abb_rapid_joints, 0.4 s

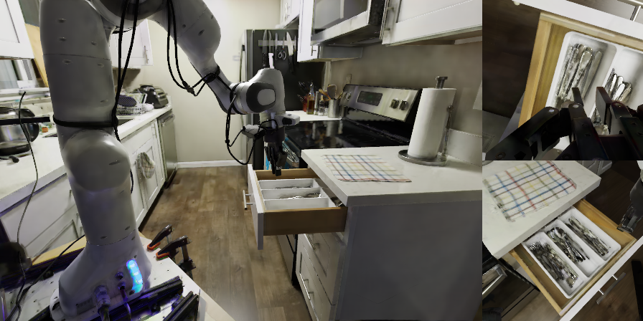R joints -7 5 -4 -131 -6 138 23, 522 -117 33, 2 -9 -100, 48 88 -7, 20. Camera -127 -564 367, 68 65 -35, 69 -73 -2
MoveAbsJ [-7.1,4.6,-4.0,-131.1,-6.3,138.1,22.8], vmax, fine, tool0;
g_MoveTo 19.9;

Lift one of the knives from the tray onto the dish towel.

MoveAbsJ [-8.2,30.3,-5.6,-109.1,-3.1,136.7,36.7], vmax, fine, tool0;
g_MoveTo 20.3;
